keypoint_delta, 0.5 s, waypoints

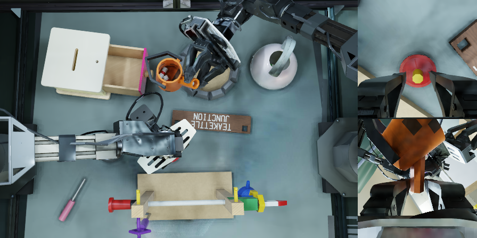R 27 637 154, -57 5 -82, 57 74 -36, 21. L -25 832 15, -1 100 -2, 74 1 67, 33. Camera 858, 0 99 12, 100 0 0

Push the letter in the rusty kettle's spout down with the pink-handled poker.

R500500500512516492488485507 L497476499502501503495501498
